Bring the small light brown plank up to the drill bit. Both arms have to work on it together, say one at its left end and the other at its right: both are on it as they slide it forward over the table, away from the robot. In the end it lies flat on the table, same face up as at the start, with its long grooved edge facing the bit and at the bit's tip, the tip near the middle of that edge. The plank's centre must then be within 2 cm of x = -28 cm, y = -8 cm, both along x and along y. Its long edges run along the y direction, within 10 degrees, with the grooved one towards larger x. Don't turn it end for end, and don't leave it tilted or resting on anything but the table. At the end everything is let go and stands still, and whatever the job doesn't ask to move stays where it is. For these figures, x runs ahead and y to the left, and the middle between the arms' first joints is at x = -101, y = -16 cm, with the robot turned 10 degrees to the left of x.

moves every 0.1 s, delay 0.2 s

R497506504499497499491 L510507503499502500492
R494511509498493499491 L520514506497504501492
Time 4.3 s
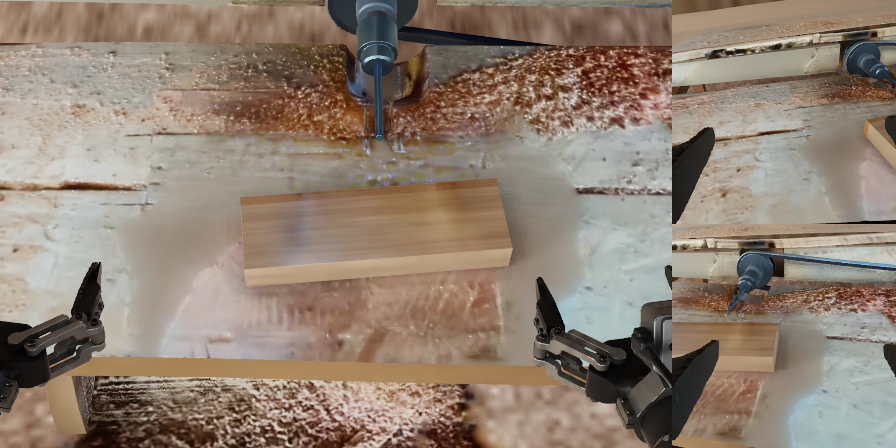C554 R550668361485527595599503514101e608678216 L442663363512525596599500487100e386680220

R493518515496490498481e523476519 L531523510495507501481e490492524
R492522519496489497485e526471525 L538526512494508501485e488489531
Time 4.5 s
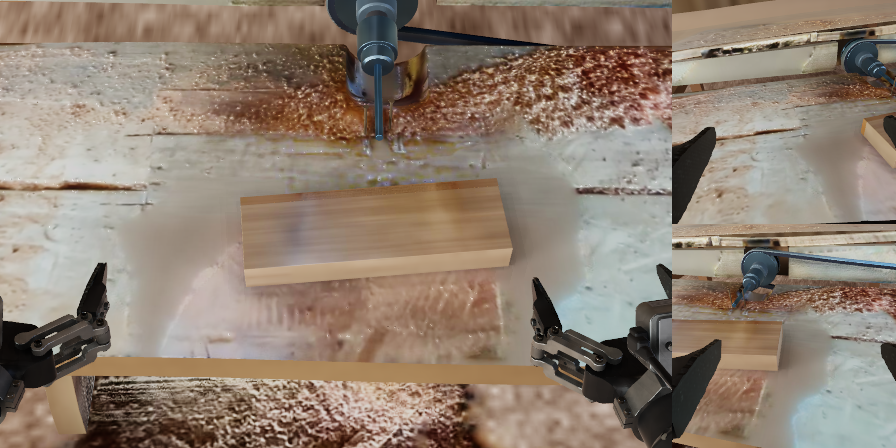C554 R548669362482528594598503518096e610677217 L444665364513526596599500486097e386680221

R492524520496488496478 L539529513494508503477
R491526520495488496485 L541529513494508502484
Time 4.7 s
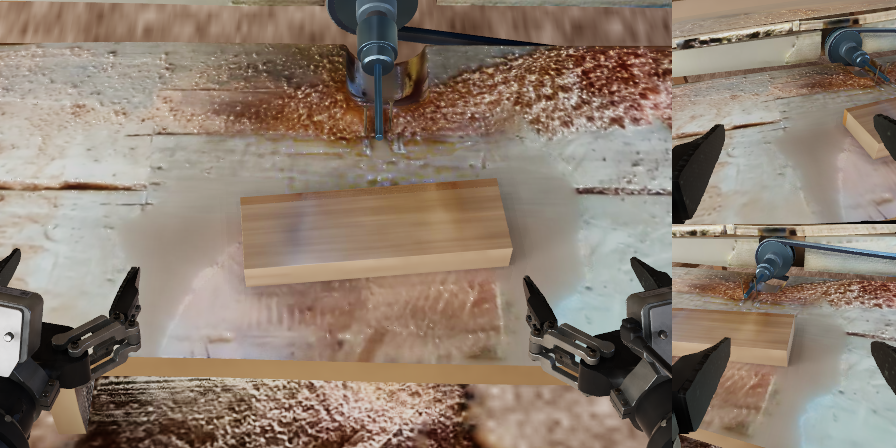C554 R546673365474531592597503526085e614673221 L452669365518530594598500481086e385679226

R492524521495488496477 L541529513494508501477e502496533
R492524521496488497484e507484530 L540528513494508501484e498491535
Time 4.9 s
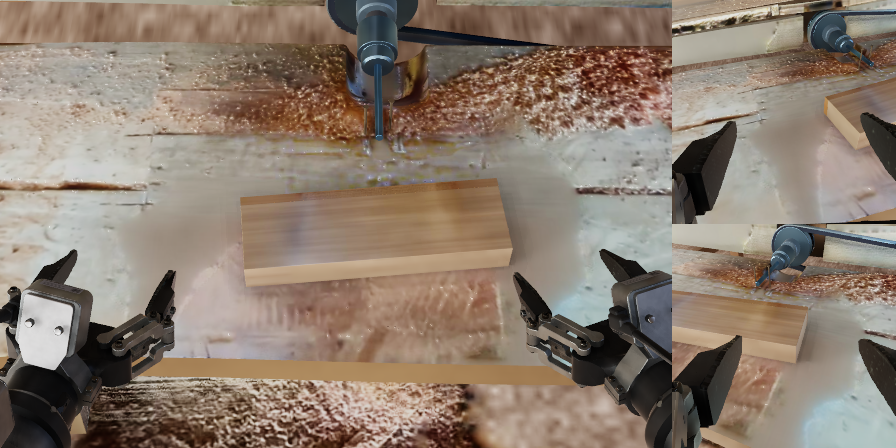C554 R543678369466534588594501535073e617669226 L459675367523534591597501475073e385678232

R495521519496490497486e506484528 L534526512495508503487
R496520517496491497494 L532523510495507502494
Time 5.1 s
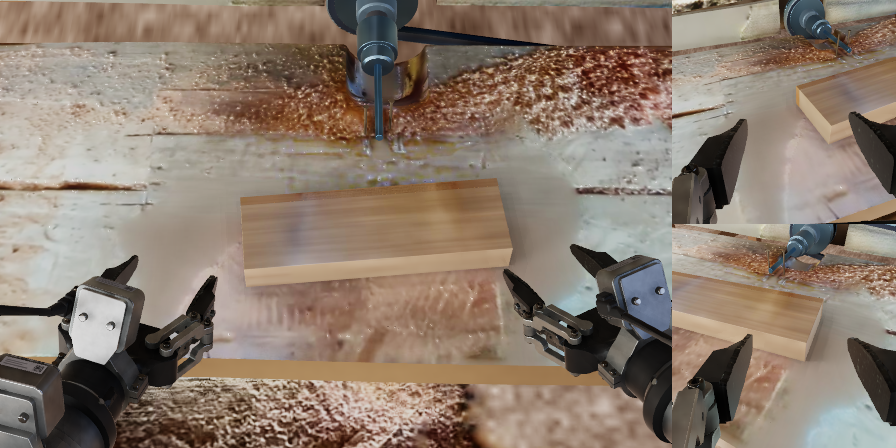C554 R540682373459538583590501544060e618667231 L468681370528538588595500470060e386678239

R497514513498494498500 L522517508497505501500
R499511510498496498500 L515511506498503501500e494487519
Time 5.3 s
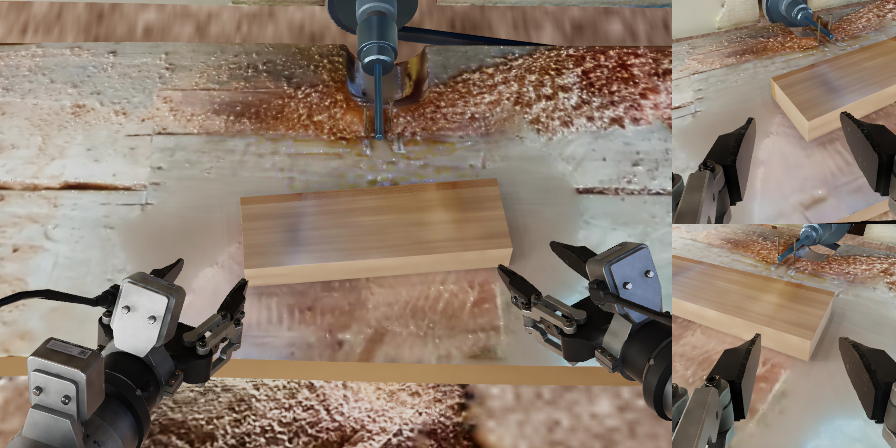C554 R539687376453541578586501551052e619664236 L475686372532542585594501465053e387677244

R498506504e502493508 L506506503e491486514
R500501503e503493504 L502501501
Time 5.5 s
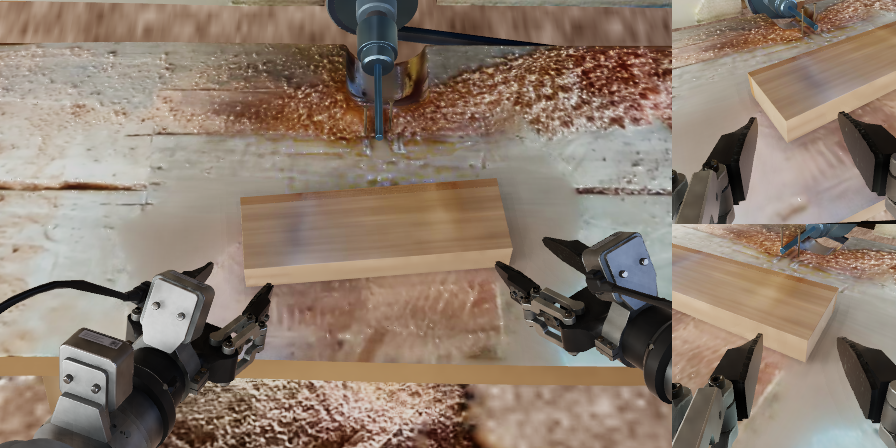C554 R538689378451543576584500554050e619663240 L480689373535544583592500462051e389677248

L500500500
hold
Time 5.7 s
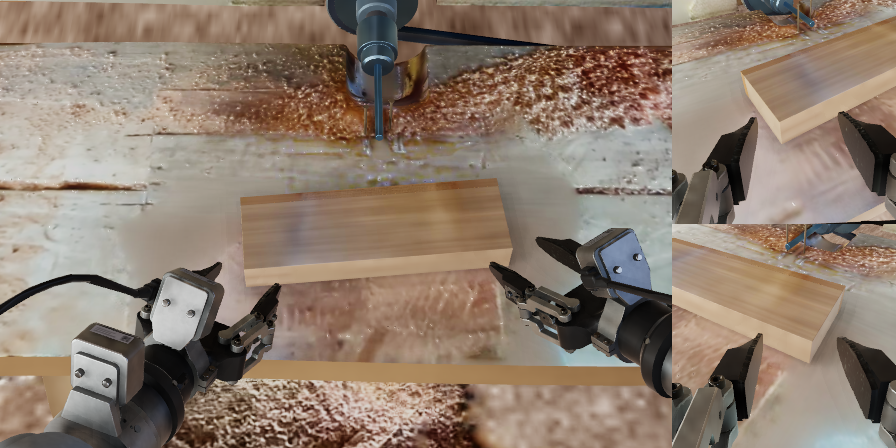C554 R538690379450544575583501556050e619663241 L481690373535544583592501461051e387675250

hold
hold
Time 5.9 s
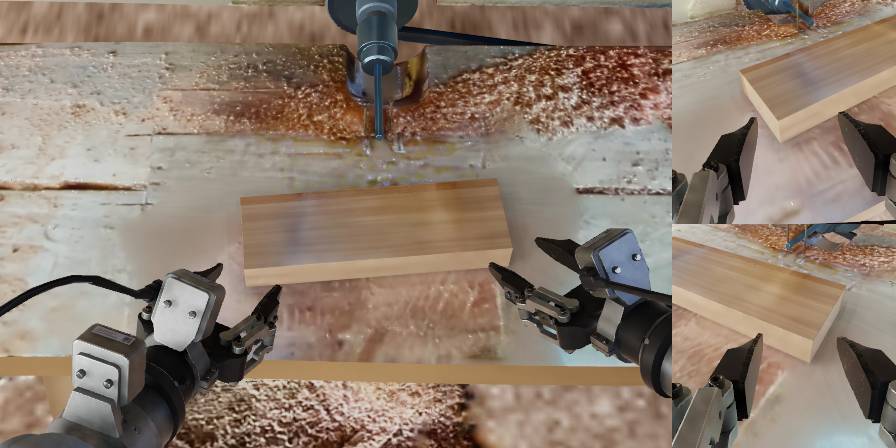C554 R538690379450544575583500556050e620662241 L481690373535545583592501461051e387675250

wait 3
R498505501 L502506502
R496511502 L504511503
R492516505 L506516507e499495509
R490518509 L507518511e499494513
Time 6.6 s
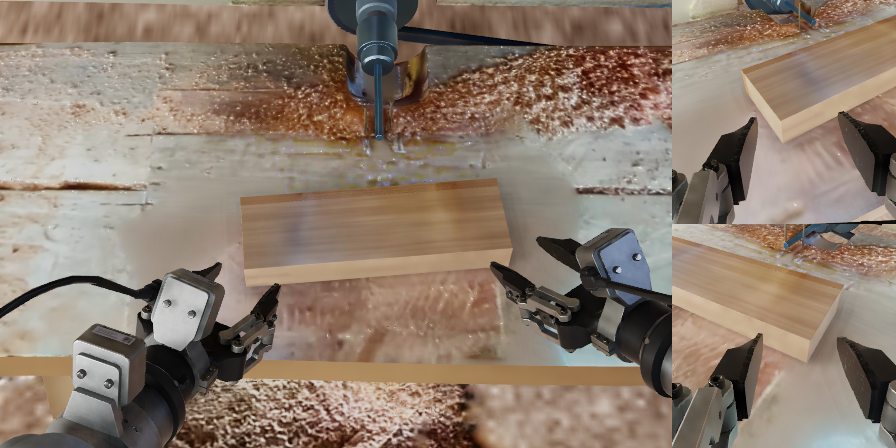C554 R538691379450544575583500556050e619662242 L481691374534544583592501461051e387675251

R491513511 L503514514
R492507512e494501513 L503509514
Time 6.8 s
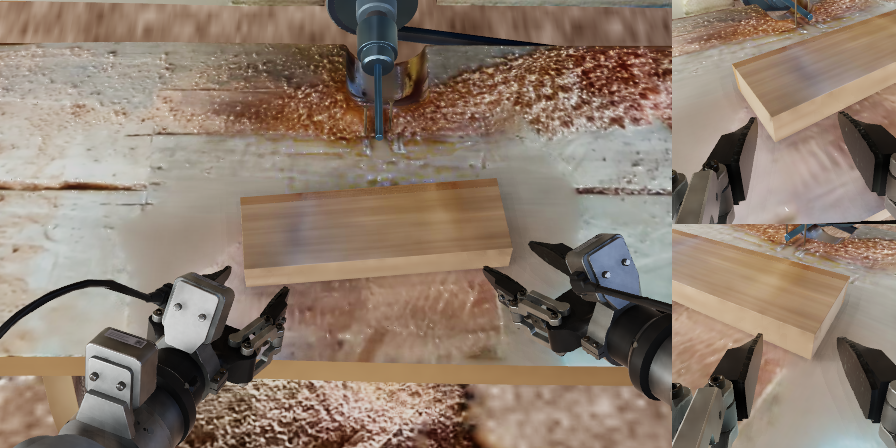C554 R536694381450544575583500555050e618664243 L482694375535544583592500461051e388674253

R493502512500502501500e495500512 L503503517500502500500
R494501512500505500500 L501501520500505500500e496487516
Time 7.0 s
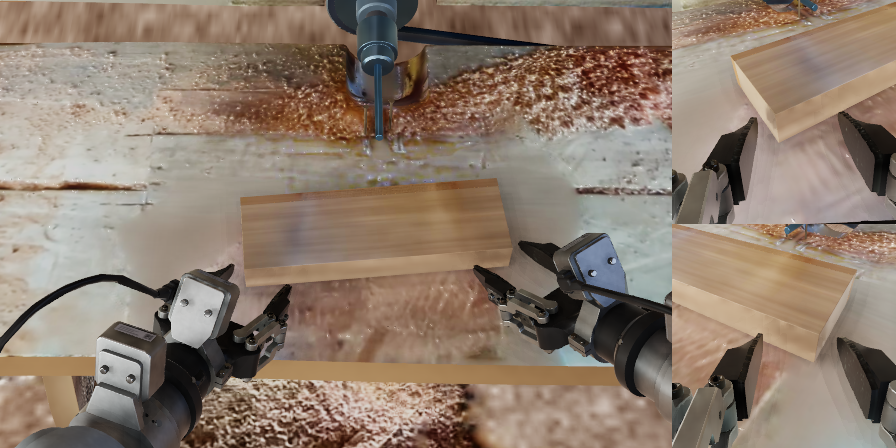C554 R535697383450544575583500555050e616665245 L483697378534545583592501461051e388674255

R494501510500506500500 L497499524501506500500e492481518
R494500509500507501500 L495500526501507500500
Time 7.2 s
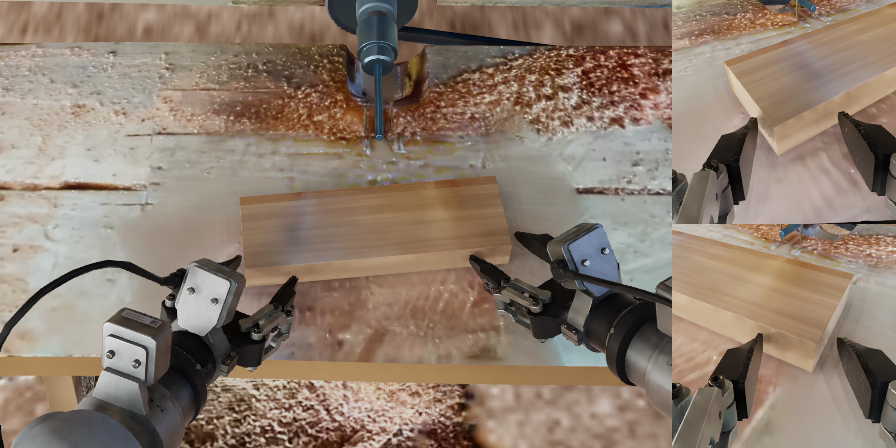C554 R535697386452544576585500553050e615666247 L484697381537545582591500459051e389673257

R494499510500507501500 L494501527500507501500
R493499509500507501500e492504510 L493501528500507501500
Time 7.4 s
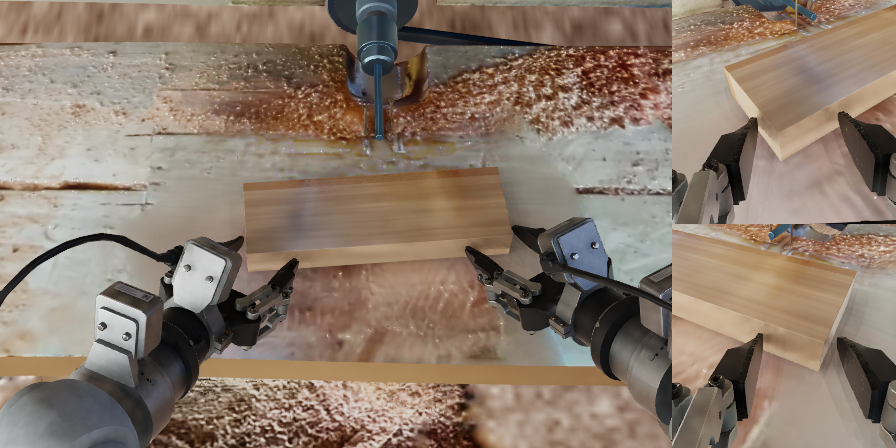C554 R534698388456544579587500549050e613668249 L484697386541544580589500454051e388669261

R494499510500507500500e492502511 L493500528500507501500
R493499510500507499500 L494501528500507501500
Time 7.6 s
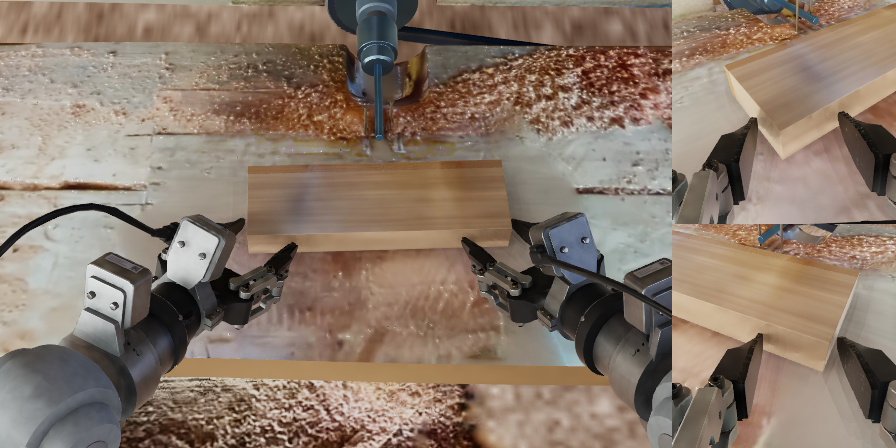C554 R534698391461543581590501543050e611669250 L484697391546544577586500449051e388667264

R492499508500506500500 L495500524500506500500
R493499506500504501500 L495501520500504500500
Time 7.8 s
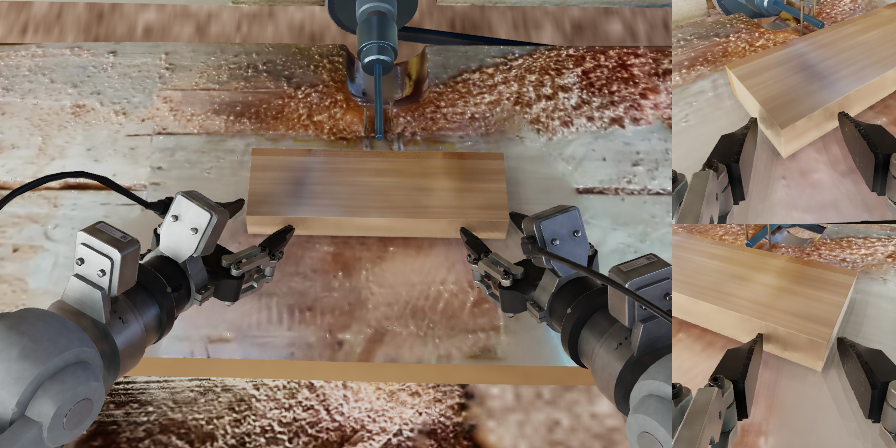C554 R534697393466543583593500538050e609670252 L484697396550544574583500444051e388664268

R496500505e499496508 L496502513
R497500503500502500500e502493508 L498502509500502501500e501492509
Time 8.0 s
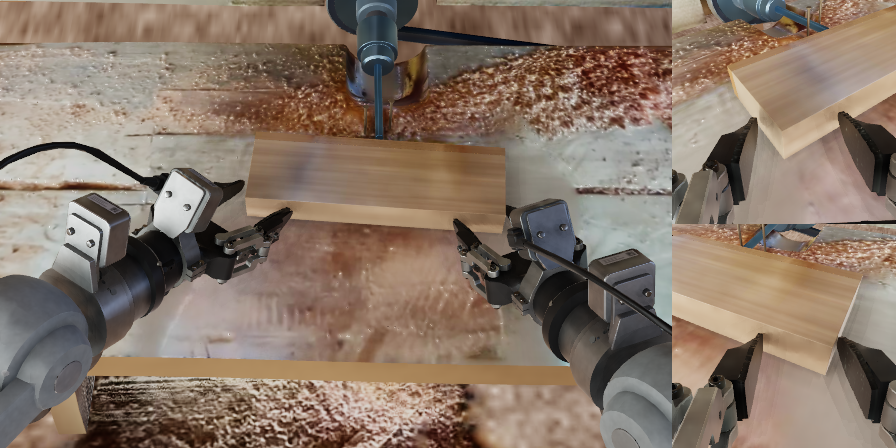C554 R533697395469543585594500534050e607672254 L483697400554544572580500440051e389663271

L501501504e499493506
R498500500
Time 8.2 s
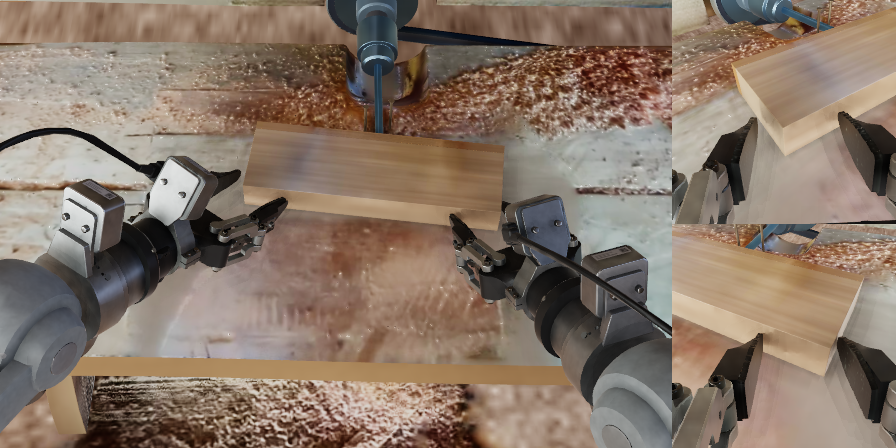C554 R532697396470543585595501532050e606671255 L482697403554544572580500439051e390662273

hold
hold
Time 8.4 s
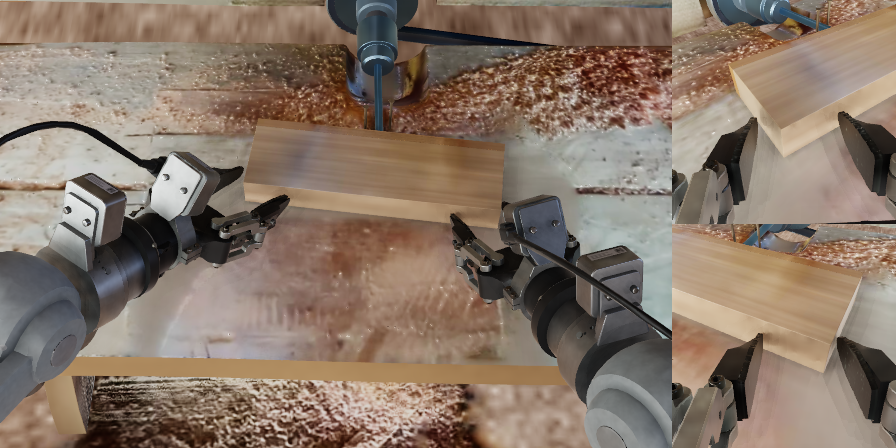C554 R532698396472543585595500532050e607671256 L483697404555544571579501439051e390660274

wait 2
R502498492500500500519 L495499493500500500519
R504496485500500500519 L491496486500500500519
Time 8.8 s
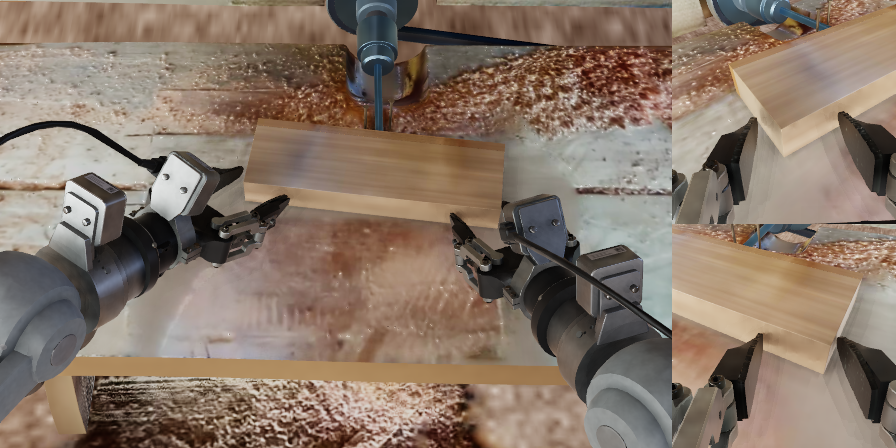C554 R532697396472543585595500532050e607671256 L483697404555544571579501438051e390660274

R508486473500500500534 L487486476500500500534
R508477465500500500524e526481480 L485475468500500500525
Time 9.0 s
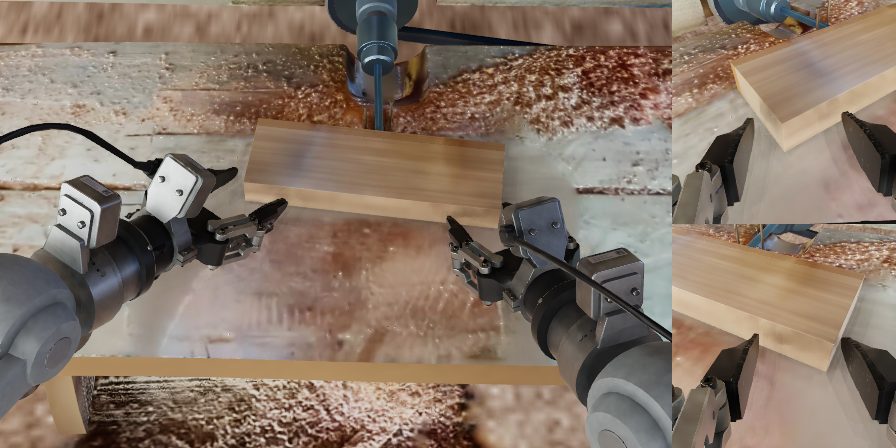C554 R532697394471543585595500532061e608670255 L481697402555544571579501438061e388660272

R506471465500499500525e527477483 L487469468501500500526
R502470468500499500514 L490469471501501500514
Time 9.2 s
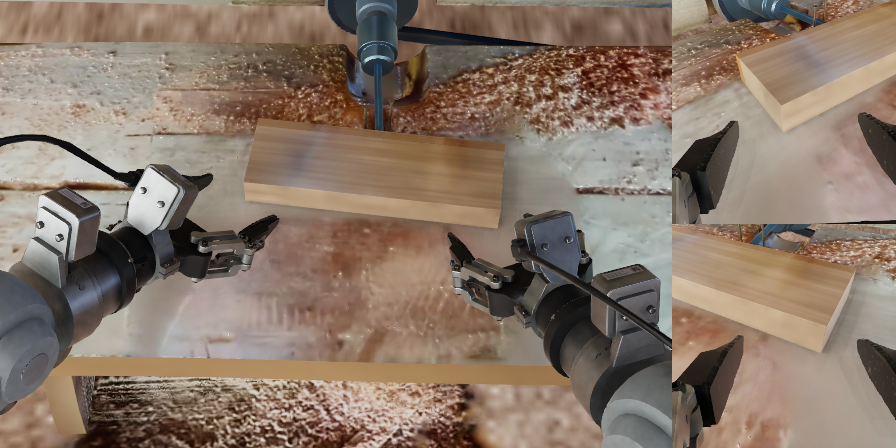C554 R534694388472544585595500531080e612668251 L477694397555545571579501439080e384658268

R501479479500499500508 L496478480500501499508
R500487487 L497486489
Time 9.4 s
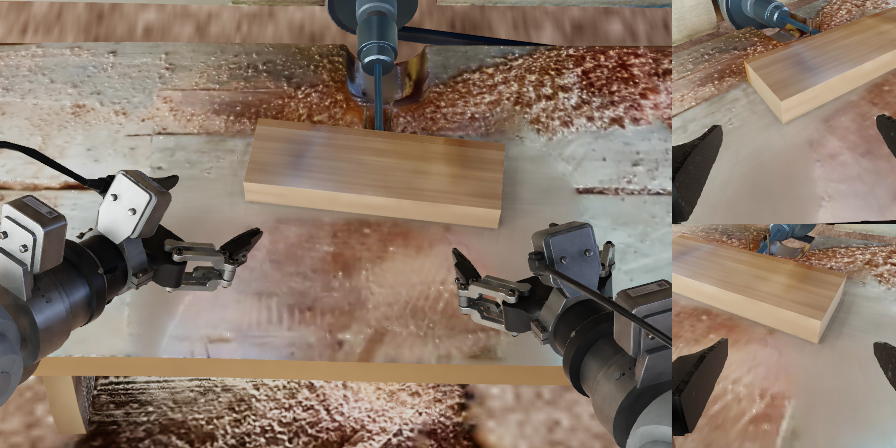C554 R535688382471544585595501531094e616664248 L474688391554544571579501439095e379655264

R501496494e507490499 L500495495e495492498
R500499498e505492502 L500499498e497493501
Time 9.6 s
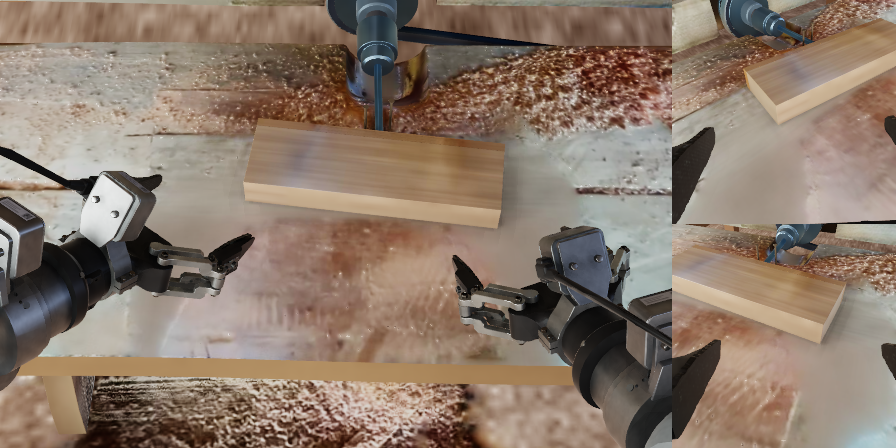C554 R535684378471543585595501532099e619661246 L473684388555544571579500439100e376653261

R500500500
hold
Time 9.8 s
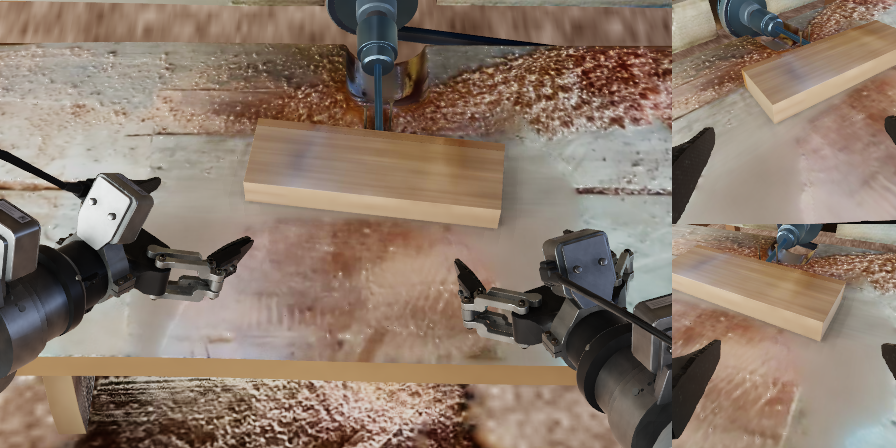C554 R535683377470543585595501532099e620660245 L473683387555544571579500439100e375652261

hold
hold
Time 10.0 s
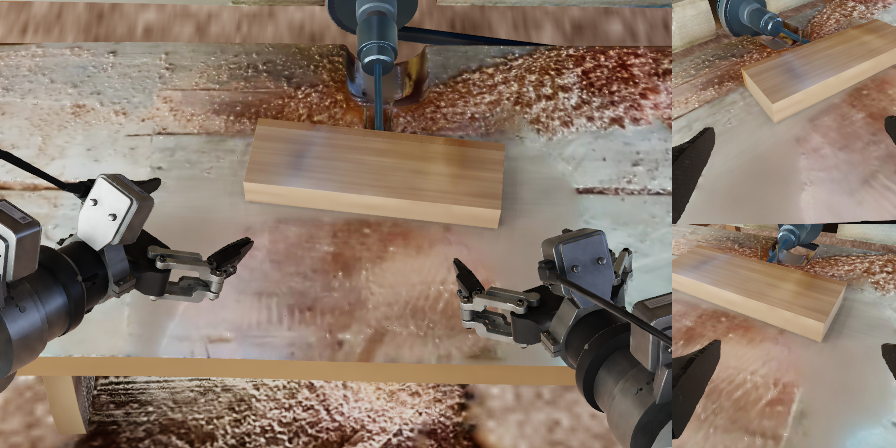C554 R535683377470543585595501533099e620659246 L473683387555544571579500439100e375652261

hold
hold
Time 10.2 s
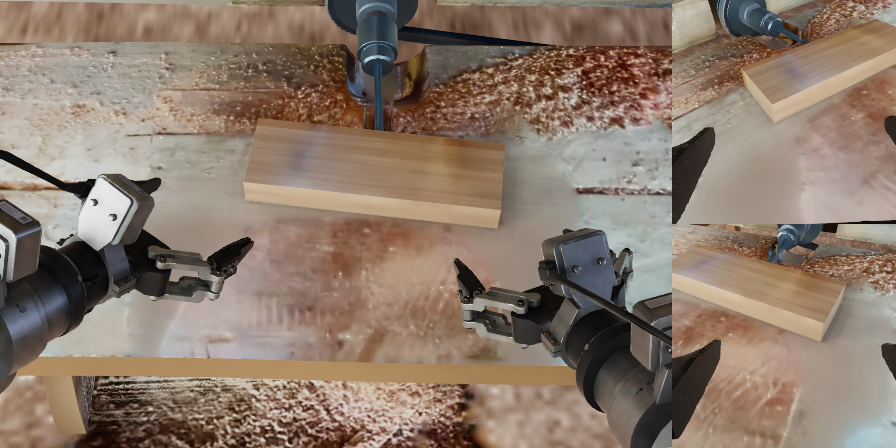C554 R535683377471544585595501532099e620659246 L473683387555544571579500439100e375652261

hold
hold
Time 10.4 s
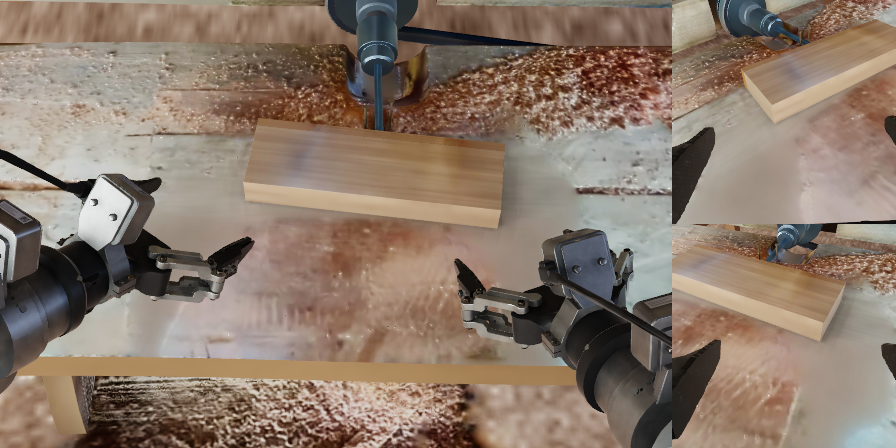C554 R535683377471544585595501532099e620659246 L473683387555544571579500439100e375652261

hold
hold
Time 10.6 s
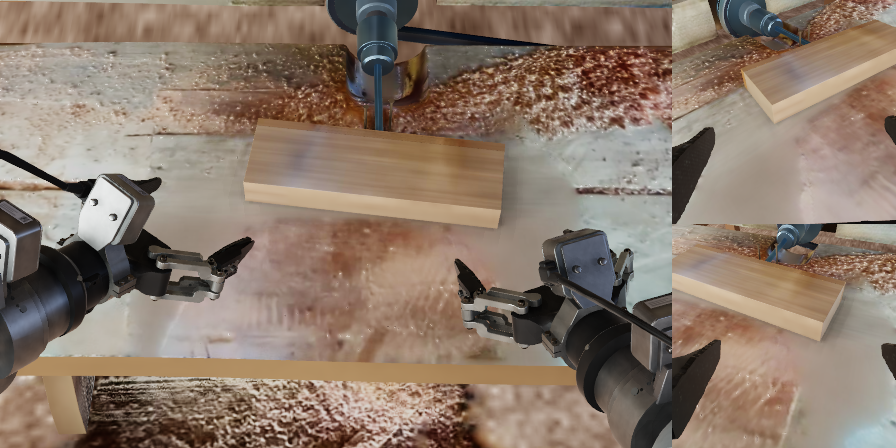C554 R535683377471544585595501532099e620659246 L473683387555544571579500439100e375652261

hold
hold
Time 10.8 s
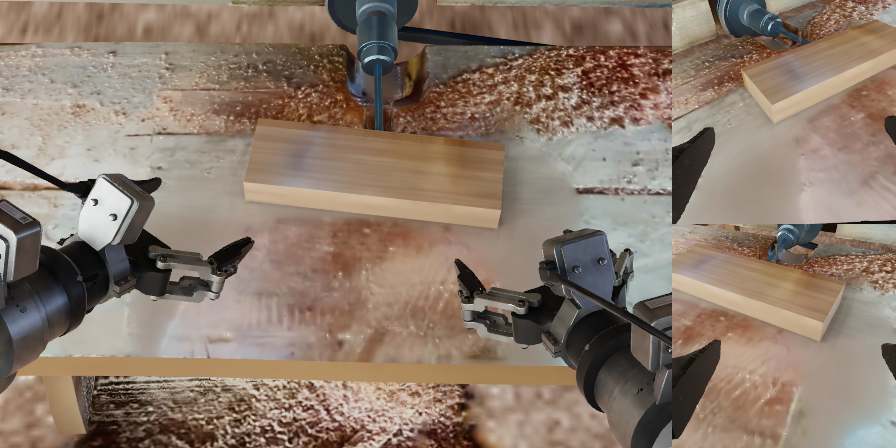C554 R535683377471544585595501532099e620659246 L473683387555544571579500439100e375652261

hold
hold
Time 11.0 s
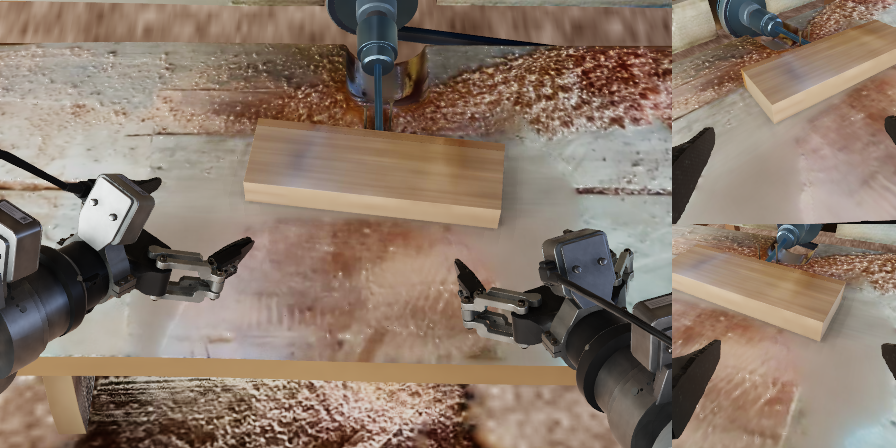C554 R535683377471544585595501532099e620659246 L473683387555544571579500439100e375652261

hold
hold
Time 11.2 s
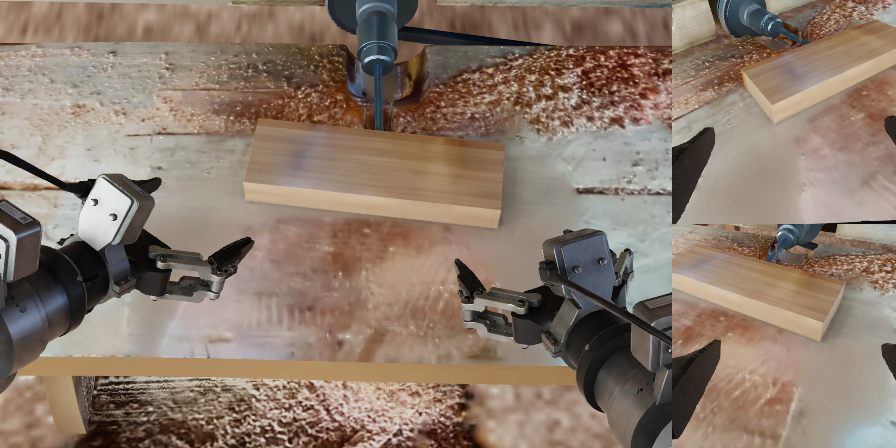C554 R535683377471544585595501532099e620659246 L473683387555544571579500439100e375652261

done
